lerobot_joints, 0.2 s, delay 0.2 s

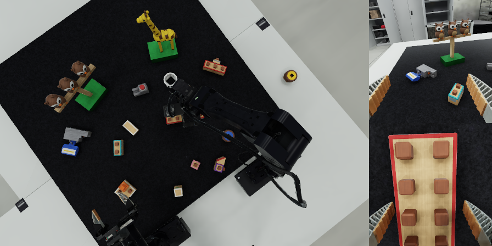R joints 20 117 75 -39 -12 -44, 366 -100 33, 7 26 -96, 90 -43 -5, 84. L joints 9 0 -1 1 6 4, 245 281 199, 100 3 -1, 3 -100 -8, 90. Camera 294 -49 833, 5 -3 -100, -57 -82 0
{"right_j1.pos": 20.5, "right_j2.pos": 117.0, "right_j3.pos": 75.0, "right_j4.pos": -38.6, "right_j5.pos": -12.2, "right_j6.pos": -43.9, "right_grip.pos": 93, "left_j1.pos": 8.9, "left_j2.pos": 0.4, "left_j3.pos": -0.6, "left_j4.pos": 1.0, "left_j5.pos": 6.3, "left_j6.pos": 4.1, "left_grip.pos": 100}

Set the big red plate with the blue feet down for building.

{"right_j1.pos": 20.5, "right_j2.pos": 117.1, "right_j3.pos": 74.2, "right_j4.pos": -38.0, "right_j5.pos": -12.2, "right_j6.pos": -43.4, "right_grip.pos": 92, "left_j1.pos": 8.9, "left_j2.pos": 0.4, "left_j3.pos": -0.6, "left_j4.pos": 1.0, "left_j5.pos": 6.3, "left_j6.pos": 4.1, "left_grip.pos": 100}
